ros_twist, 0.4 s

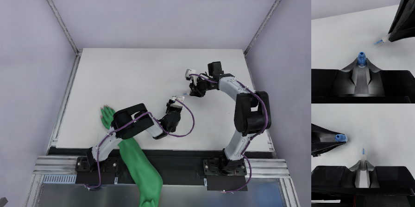R 385 -165 76, 27 68 -69, 94 -33 4, 16. L 344 -74 45, 98 -18 -8, -19 -98 -9, 21. Camera -176 12 933, 49 2 -87, 2 -100 -1

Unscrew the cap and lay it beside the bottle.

right_twist: {linear: {x: 0.030, y: 0.012, z: -0.037}, angular: {x: 0.49, y: -0.16, z: -0.12}}
right_gripper: {position: 0.000}
left_twist: {linear: {x: 0.083, y: 0.078, z: -0.025}, angular: {x: -0.01, y: 0.01, z: 0.00}}
left_gripper: {position: 0.000}
